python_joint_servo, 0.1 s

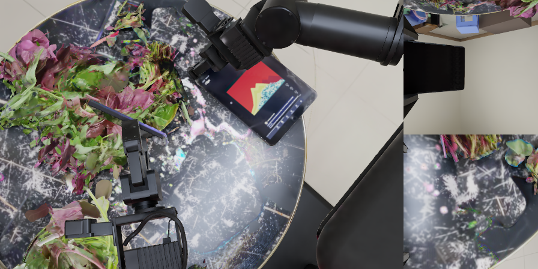R joints -19 -29 34 -82 -69 49 -38, 471 -212 -3, 43 1 -90, 1 -100 0, 107. L joints 24 19 -14 -120 100 17 0, 392 55 247, 80 -60 0, 0 0 100, 67. Camera 200 96 898, 16 -17 -97, -73 -68 0
right.servo_j([-0.327, -0.506, 0.586, -1.431, -1.203, 0.859, -0.667])
right.gripper.move(0.107)
left.servo_j([0.419, 0.329, -0.246, -2.090, 1.741, 0.289, 0.008])
left.gripper.move(0.067)

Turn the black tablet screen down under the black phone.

right.servo_j([-0.254, -0.556, 0.577, -1.521, -1.221, 0.857, -0.686])
left.gripper.move(0.026)
